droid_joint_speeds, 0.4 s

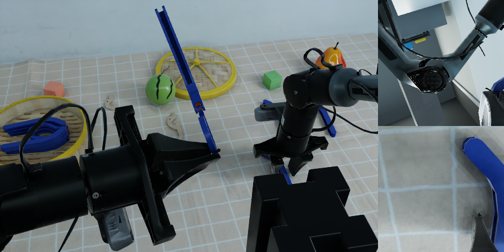R joints 17 114 -74 0 53 17, 355 -198 15, 0 0 -100, 0 -100 0, 31. L joints -36 53 -41 -88 39 -68, 154 17 329, 25 -96 -14, 93 20 32, 6. Camera -111 76 647, 70 -11 -71, -16 -99 0

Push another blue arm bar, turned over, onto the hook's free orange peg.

[0.00, 0.02, -0.03, 0.00, 0.03, 0.00, 0.72, 0.00, 0.00, 0.00, 0.00, 0.00, 0.00, 1.00]
